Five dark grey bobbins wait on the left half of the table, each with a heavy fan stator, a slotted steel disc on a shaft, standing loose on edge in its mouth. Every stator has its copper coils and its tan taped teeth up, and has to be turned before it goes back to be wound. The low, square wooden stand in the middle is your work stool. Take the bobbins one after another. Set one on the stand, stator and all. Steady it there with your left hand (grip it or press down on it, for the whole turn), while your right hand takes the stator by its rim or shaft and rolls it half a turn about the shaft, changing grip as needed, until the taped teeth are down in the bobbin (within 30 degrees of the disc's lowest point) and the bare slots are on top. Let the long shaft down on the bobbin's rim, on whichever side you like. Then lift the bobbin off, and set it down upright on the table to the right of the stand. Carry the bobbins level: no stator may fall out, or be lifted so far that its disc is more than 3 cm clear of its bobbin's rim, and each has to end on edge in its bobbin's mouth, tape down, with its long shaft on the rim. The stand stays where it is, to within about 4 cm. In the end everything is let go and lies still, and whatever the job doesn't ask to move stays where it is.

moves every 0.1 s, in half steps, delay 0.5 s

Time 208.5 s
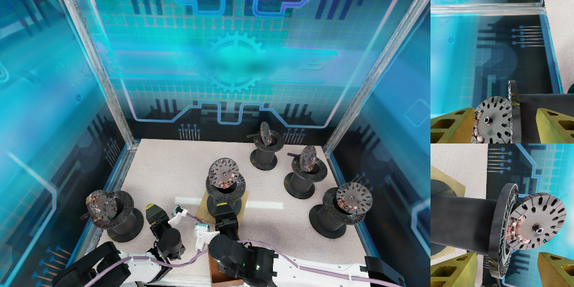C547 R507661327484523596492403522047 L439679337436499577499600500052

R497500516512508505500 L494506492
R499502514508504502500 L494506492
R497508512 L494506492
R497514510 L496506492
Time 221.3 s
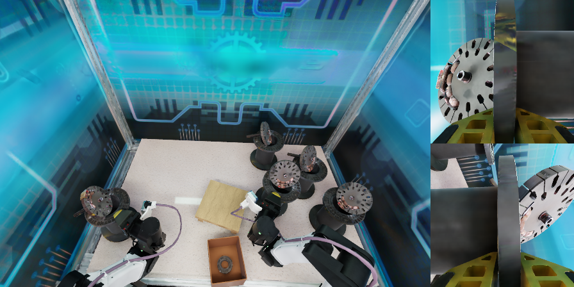C547 R563676350553499585506400495013 L413675329411499546498600498013

R510532495489498489490 L504506508496506502490
R500512500496496496490 L502506504496504502490
R498508500
R498508500
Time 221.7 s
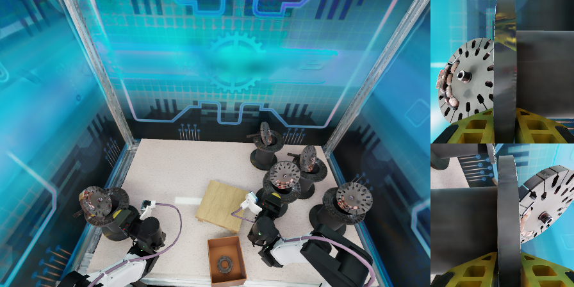C547 R564678349553499585504400497013 L413675329411499546500600501013

R500508498 L498504496
R498508500 L498504496
R498508500 L498504496
R498506500 L498506496
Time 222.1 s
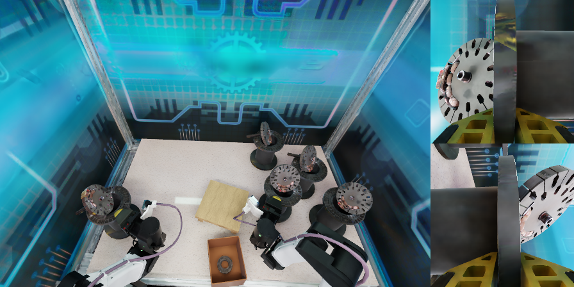C547 R565683349553501585499400502013 L413675330413500549500600501013

R498506500 L498506496
R498506500 L498506494
R498506500 L498504494
R498506500 L498504496
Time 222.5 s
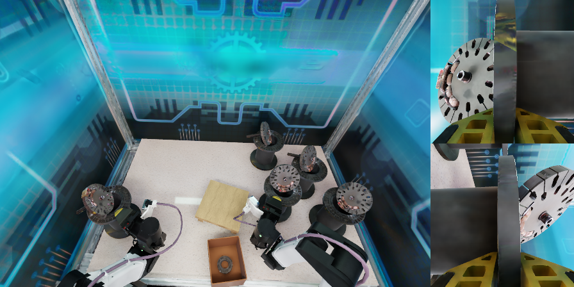C547 R566683349553501585499400501013 L414675331413499550500600501013

R498506500
R498506500
R500506500
R500506500498500496530
